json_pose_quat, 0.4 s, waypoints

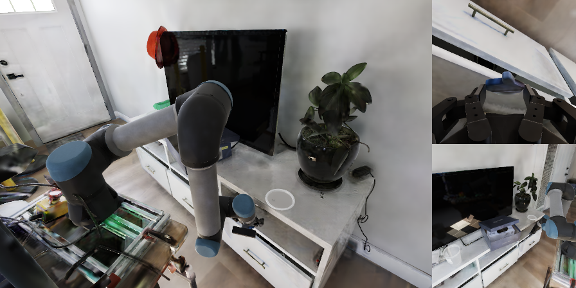R 374 -407 -143, 44 10 -90, -20 98 1, 52. Camera -222 -631 678, 73 44 -52, 47 -88 -8
{"arm": {"position": [0.374, -0.407, -0.143], "rotation": [0.227, -0.096, 0.969, 0.028], "gripper": 0.052}}

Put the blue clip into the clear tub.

{"arm": {"position": [0.355, -0.359, -0.092], "rotation": [0.022, 0.020, 0.999, 0.013], "gripper": 0.012}}
